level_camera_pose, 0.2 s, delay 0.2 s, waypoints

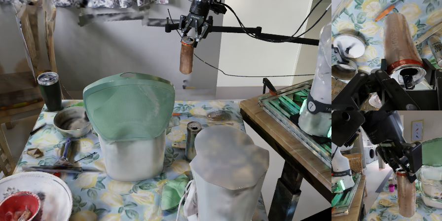R 93 677 1321, -29 90 -32, 74 1 -67, 55. Camera 1010, 0 61 79, 100 0 0
R523669580471590468574501433055

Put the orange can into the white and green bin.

R522662576474591467578500437055
